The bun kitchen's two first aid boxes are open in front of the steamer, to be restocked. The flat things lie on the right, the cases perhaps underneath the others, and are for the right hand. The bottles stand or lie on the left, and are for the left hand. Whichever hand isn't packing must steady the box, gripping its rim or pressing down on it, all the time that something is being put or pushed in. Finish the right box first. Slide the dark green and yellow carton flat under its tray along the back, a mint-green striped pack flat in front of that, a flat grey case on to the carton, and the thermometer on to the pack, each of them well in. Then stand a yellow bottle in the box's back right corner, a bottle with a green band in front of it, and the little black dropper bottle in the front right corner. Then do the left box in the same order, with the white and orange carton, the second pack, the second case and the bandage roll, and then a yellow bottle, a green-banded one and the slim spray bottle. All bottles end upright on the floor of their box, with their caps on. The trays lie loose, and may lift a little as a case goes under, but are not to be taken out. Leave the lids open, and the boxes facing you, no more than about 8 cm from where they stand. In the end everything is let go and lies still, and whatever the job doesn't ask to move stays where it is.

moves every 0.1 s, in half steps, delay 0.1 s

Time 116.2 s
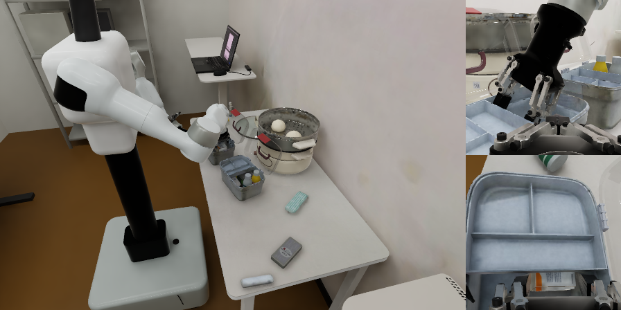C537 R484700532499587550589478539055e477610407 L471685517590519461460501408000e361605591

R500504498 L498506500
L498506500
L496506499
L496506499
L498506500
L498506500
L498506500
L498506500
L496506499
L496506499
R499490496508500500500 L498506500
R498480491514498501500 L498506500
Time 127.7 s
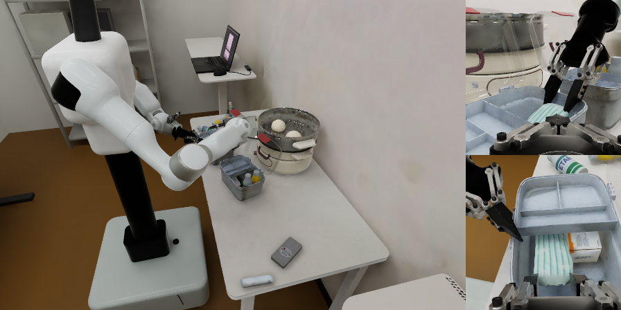C537 R481692512468573560590505542037e466619386 L470685517590519461460501408000e349610584

R483522529 L499506504
R482518525496500499490 L499506504e490504492
R485518521491498496490 L499506504e488506491
R487514520491498494490 L499506504
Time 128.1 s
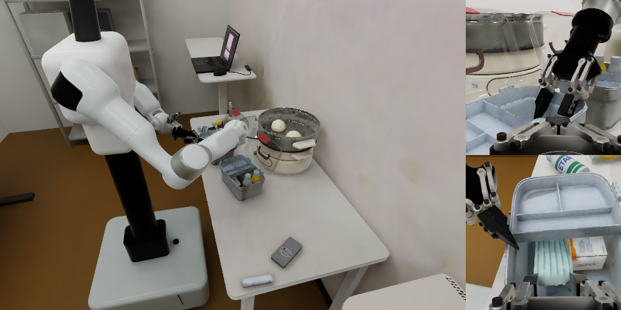C537 R479696517467573561591506541037e466622390 L470685517590519461460501408000e348611584

R492510519490498492490 L499506504
R493512513490496492490 L499506504
R493512511490496492490 L499506504
R494516507490498492490 L499506504
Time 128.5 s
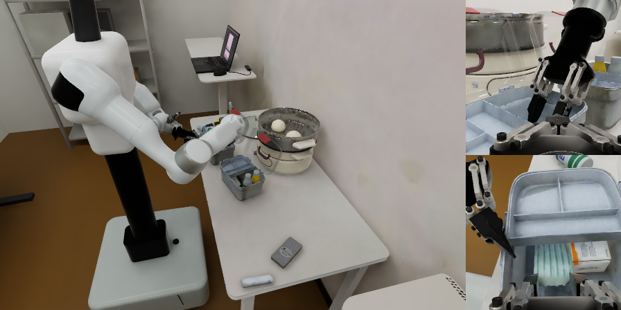C537 R478698520471578555591505542037e467621395 L470685517590519461460501408000e348611583

R494516507492496492490 L499506504
R494514507492494492490e514486522 L499506504
R497516503491494494490e516484522 L499506504
R500518500491494494490 L499506504
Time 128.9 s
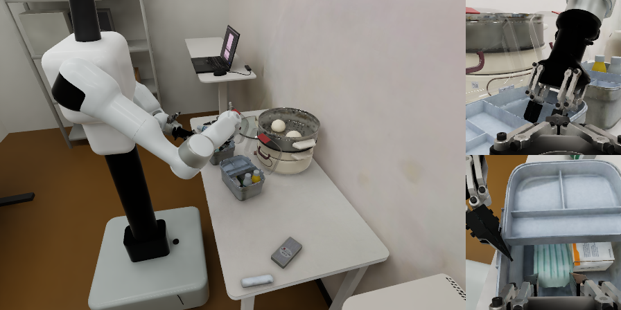C537 R478701521474584548590502544037e470619399 L470685517590519461460501408000e347611583

R500518500491494494490 L499506504e490504492
R498516500491494496490 L499506504e488506491
R496514499492494498490 L499506504
R496512499492494498490 L499506504
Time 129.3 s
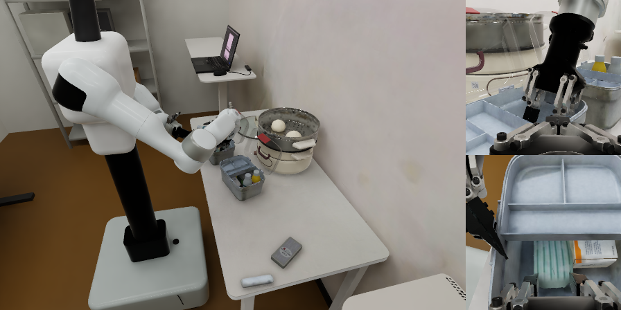C537 R478704521476587543588502547037e472617403 L470685517590519461460501408000e346612582

R496512499494492499490 L499506504
R494508501496494499514 L499506504
R494506499498498500514e507490506 L499506504
R494502501500500500510e506490501 L499506504
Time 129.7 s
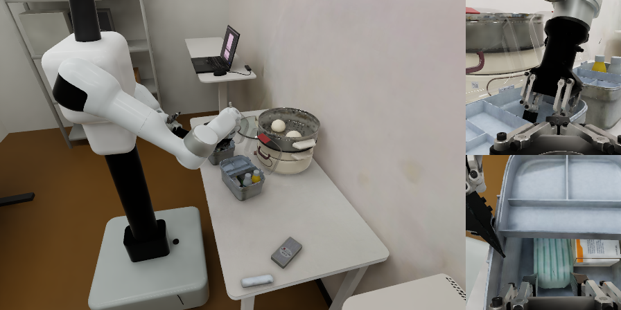C537 R478705520475589539587502550039e473616406 L470685517590519461460501408000e346612582

L499506504
L499506504
L499506504
L499506504
L499506504
L499506504
L499506504
L499506504
L499506504
L499506504
L499506504
L499506504
R503486503504502499500 L499506504
R509470504511504498500 L499506504
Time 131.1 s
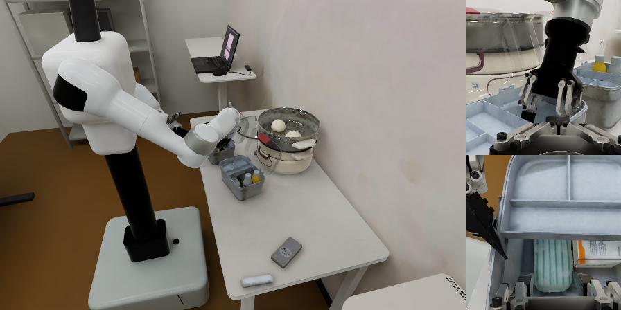C537 R478705521475589539587502549049e473615406 L470685517590519461460501408000e346612582

R514456503515506497500 L499506504
R518452500515506497500 L499506504
R517440496515506499500 L499506504
R520432492513504499500 L499506504
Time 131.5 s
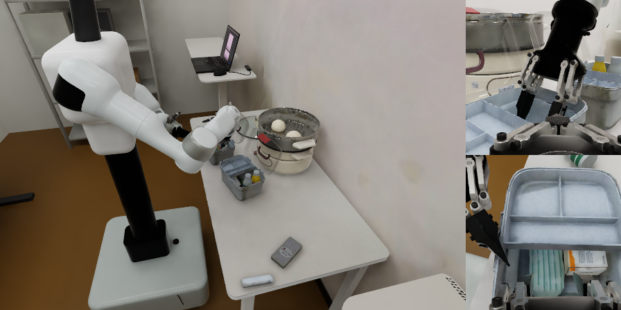C537 R479696522478585548588497547049e473614399 L470685517590519461460501408000e346612582

R520430466504504499500 L499506504
R521428443498506500500 L499506504
R525448407504516499500 L499506504
R528470377513526497500 L499506504
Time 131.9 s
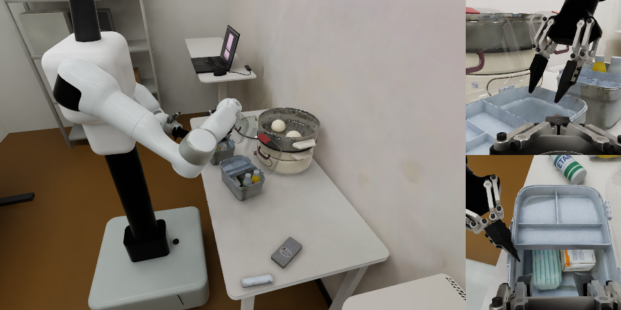C537 R481682514479582553590495543049e472610387 L470685517590519461460501408000e346612582

R526494350513530499500 L499506504e490504492
R525498346512530501500e409468340 L499506504e488506491
R528498347510532500509 L497502503
R531500345510532500509 L497500503
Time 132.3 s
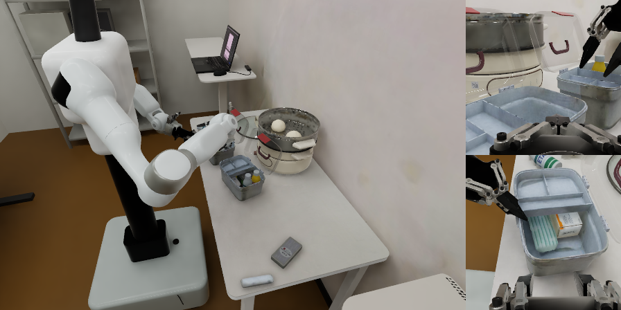C537 R486678489491576565597491524050e457606358 L470685517590519461460501408000e345612581

R533504345511532498512 L497500503
R535512344509532498507
R537516346508532500510
R541520345508532500507
